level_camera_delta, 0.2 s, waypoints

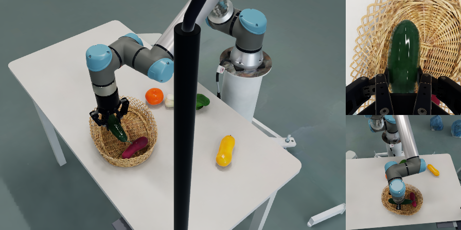R -215 941 840, 1 100 0, 84 -1 54, 44. Camera 1012, 0 73 69, 100 0 0

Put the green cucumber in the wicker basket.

R500503500501500500461
